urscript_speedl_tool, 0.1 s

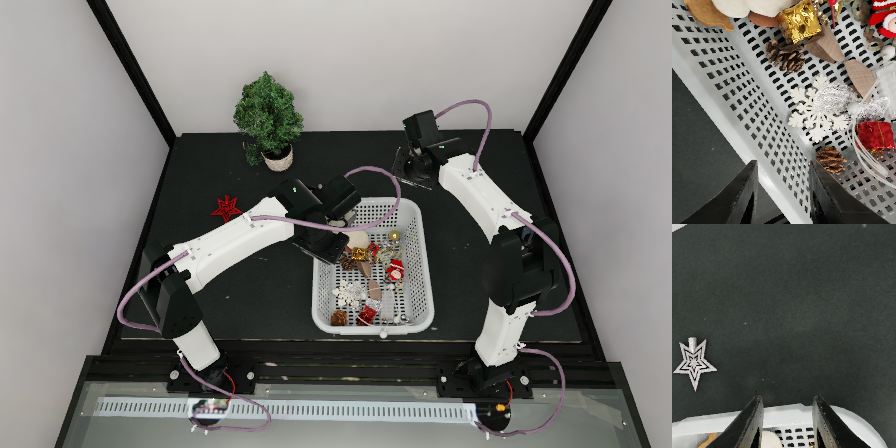R 141 755 626, -16 82 54, 93 31 -20, 26. L -45 769 413, 14 98 15, 85 -3 -53, 27. Camera 941, -3 84 54, 100 4 0

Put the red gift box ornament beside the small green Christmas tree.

speedl(in_tool([0.001, 0.129, -0.044, -0.18, -0.10, 0.39]), a=5) # right
rq_move(184) # right
speedl(in_tool([0.009, 0.127, 0.018, -0.07, -0.28, 0.08]), a=5) # left
rq_move(184) # left
